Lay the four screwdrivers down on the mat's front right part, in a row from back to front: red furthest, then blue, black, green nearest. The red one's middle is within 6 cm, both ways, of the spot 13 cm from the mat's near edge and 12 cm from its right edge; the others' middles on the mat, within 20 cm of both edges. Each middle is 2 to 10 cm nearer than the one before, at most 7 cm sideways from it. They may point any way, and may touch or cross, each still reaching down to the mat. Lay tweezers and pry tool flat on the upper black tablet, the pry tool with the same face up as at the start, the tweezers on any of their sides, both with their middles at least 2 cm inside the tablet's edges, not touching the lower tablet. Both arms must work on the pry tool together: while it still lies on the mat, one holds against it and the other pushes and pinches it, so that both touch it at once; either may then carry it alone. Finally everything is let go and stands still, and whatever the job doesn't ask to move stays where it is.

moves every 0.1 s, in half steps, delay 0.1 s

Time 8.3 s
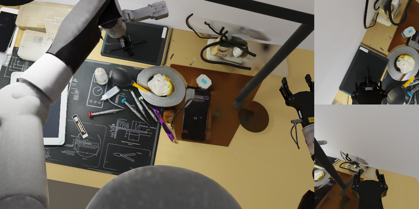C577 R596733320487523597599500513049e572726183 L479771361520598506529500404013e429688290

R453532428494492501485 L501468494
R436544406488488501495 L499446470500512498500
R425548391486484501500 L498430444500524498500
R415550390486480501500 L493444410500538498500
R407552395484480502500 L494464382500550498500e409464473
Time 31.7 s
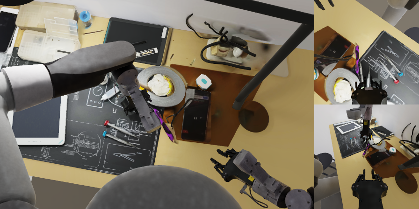C577 R543755268436557551562500578024e614680170 L486773308514597478414501449016e416672291

Le504492504
hold
hold
hold
hold
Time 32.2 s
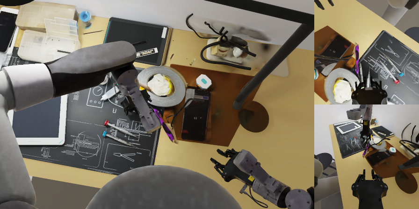C577 R543755268436557551562500578024e614680170 L486774308514597478414501449016e416672291

L498502498500500500483
L500500500500500500483
L500500500500500500490
L500500500500500500490
L500500500500500500490
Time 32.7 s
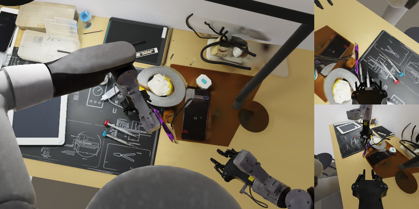C577 R543755268436557551562500578024e614680170 L486774308513597478414500450010e416671291

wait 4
L500488500
L500476500
L495454490500492500490
L492438479500486500490
L478450442500470500490
L467468409500452500490
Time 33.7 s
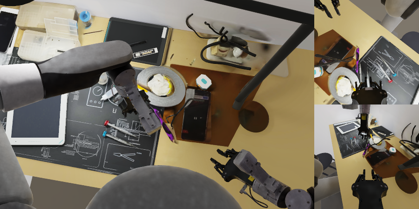C577 R543755268436557551562500578024e614680170 L484764302516597480420500439010e408668287

L459490388498444500490
L458502384498442498490
L464518397498452498490
L469532413498460500490
L480542442498474500490
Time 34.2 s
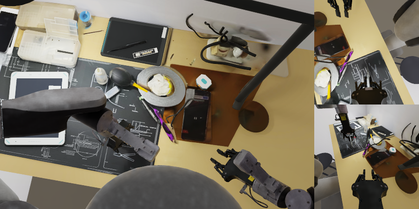C577 R543755268436557551562500578024e614680170 L477765280524597489453502412010e392669275

L488548461496486500490
L492540481498494500490
L495530488e501524492
L498514496e502516496
L500504496
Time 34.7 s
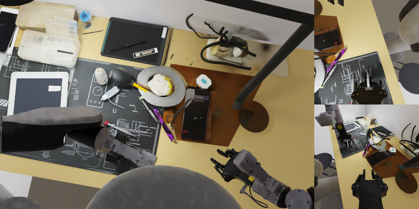C577 R543755268436557551562500578024e614680170 L474774273525596491462501408010e389675271

hold
hold
L500498500498500502514
L500494500498500502505
L502480504
L502468504
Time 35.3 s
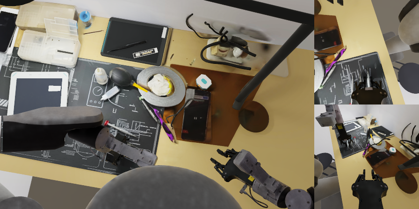C577 R543755268436557551562500578024e614680170 L475773273524597490461500408016e390675272

L511448529502510500500
L521434550502520500500
L543450592504536498500
L554472617504548498500
L557488625504550502500e587498572
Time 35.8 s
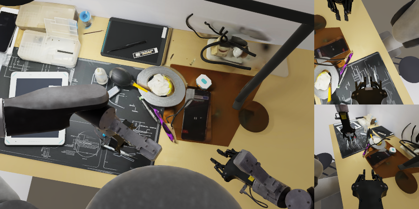C577 R543755268436557551562500578024e614680170 L480762284522596484444499417015e395670278

L556496619504548502500e595504563
L547516592502536500500
L536530575502526502500
L518538540500516502500
L508538515498510502500
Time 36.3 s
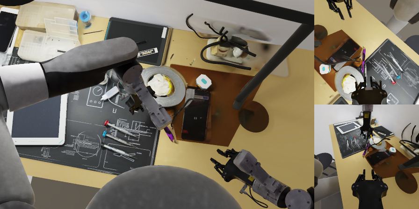C577 R543755268436557551562500578024e614680170 L491764308516597480419501441015e414670291

L500524502e517498506
L500508500e509492505
hold
hold
hold
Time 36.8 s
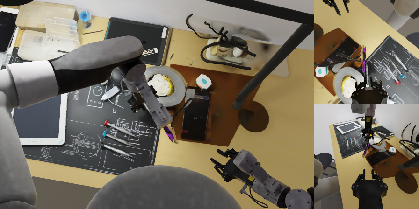C577 R543755268436557551562500578024e614680170 L492768309515596478418500443015e418671292

hold
L502508500
L502514500500498500500
L502520498
L500522498
L498516496
L496508496e504488504
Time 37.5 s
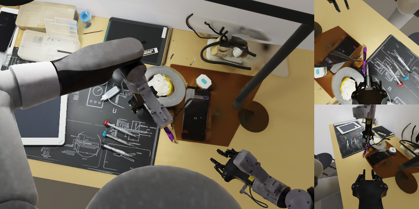C577 R543755268436557551562500578024e614680170 L492771309515596478418500442015e419672292

L491504493e498482502
L487502491
L485502487
L483502490
L487504495
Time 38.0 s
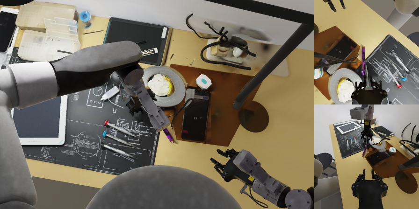C577 R543755268436557551562500578024e614680170 L490772307515596478418500443015e418671292

L494506499
L498508500
L498510498
L498508500
L500504498e504492504
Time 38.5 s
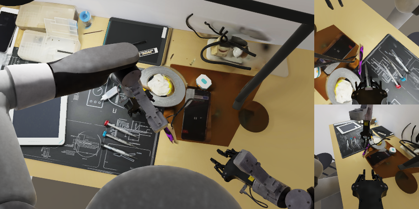C577 R543755268436557551562500578024e614680170 L489774307515596478418500442015e417671292

Le504492504
hold
hold
hold
hold
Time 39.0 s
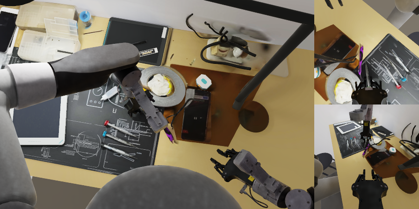C577 R543755268436557551562500578024e614680170 L489774307515596479418500442015e418670292

L500502500500500500485
L500500500500500500485
L500500500500500500491
L500500500500500500492
L500500500500500500492
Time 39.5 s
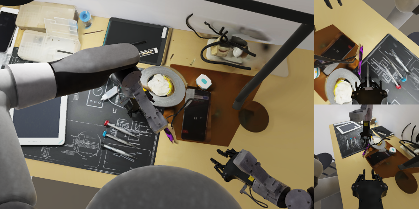C577 R543755268436557551562500578024e614680170 L489774307515596478418500443009e418670292

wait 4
L500488500
L500478500
L493456495502496500492
L489440487502492500492
L471448455500480498492
L455464426500470498492
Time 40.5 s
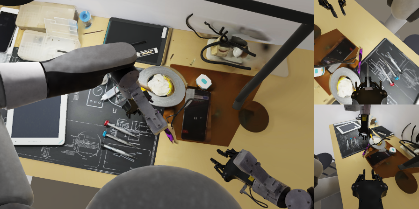C577 R543755268436557551562500578024e614680170 L487765303516597480421500439009e412666290

L438486402500462500492
L433498392500456500492
L435506390498456500492
L439506393496458500492e414524406
L451520412496468500492e436526420
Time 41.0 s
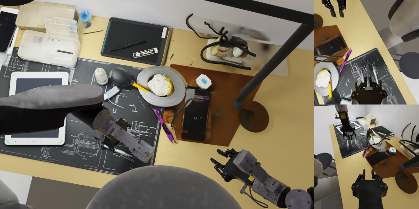C577 R543755268436557551562500578024e614680170 L472763277523597488450501413009e390666274

L459534430498476498492
L473544454498484500492
L481548470498490502492
L491536487
L495526492
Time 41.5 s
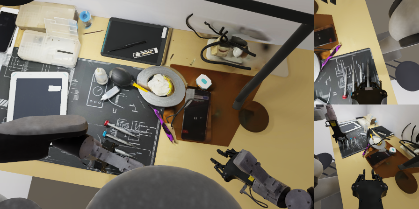C577 R543755268436557551562500578024e614680170 L466772267525596491462501408009e383670264

L498514500
L498506498
hold
hold
L498498500500500500514
L498496500500500500509
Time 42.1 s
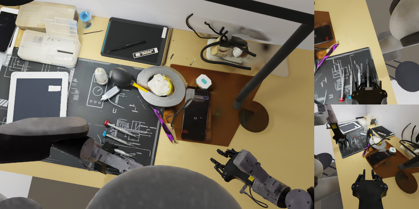C577 R543755268436557551562500578024e614680170 L466774267524597490462500408009e383671264

L498480502500500500506
L499468506
L484444522
L467426533
L443426556
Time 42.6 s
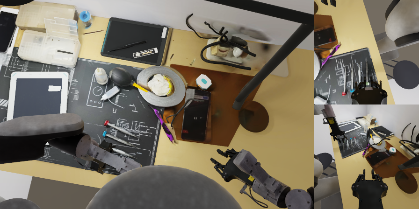C577 R543755268436557551562500578024e614680170 L463764269524596489461499408017e380666259

L428434565
L430450561
L441460552
L459472536
L473480527
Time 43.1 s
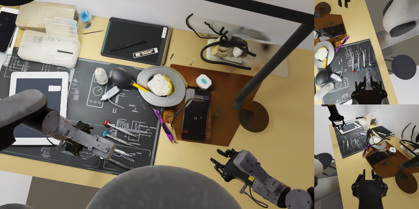C577 R543755268436557551562500578024e614680170 L449753279525596489461500408017e373660246

L487490513
L495496507
L496498502
L496498502
hold
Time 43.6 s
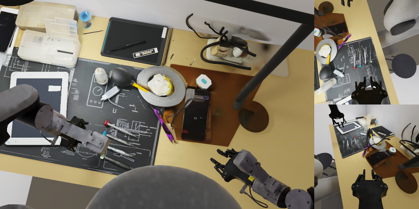C577 R543755268436557551562500578024e614680170 L447751281525596490462500408017e373660244

hold
hold
hold
hold
hold
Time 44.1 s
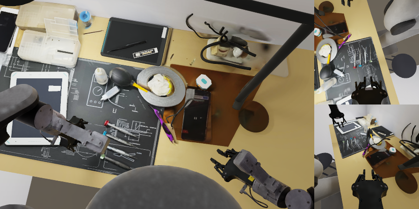C577 R543755268436557551562500578024e614680170 L447751282524596490462500408017e373660243

hold
hold
hold
hold
hold
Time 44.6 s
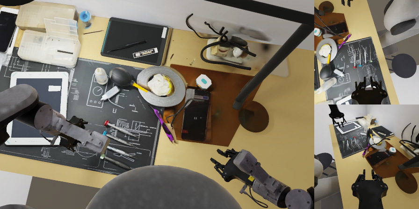C577 R543755268436557551562500578024e614680170 L447751282524596490462501408017e373660243

done
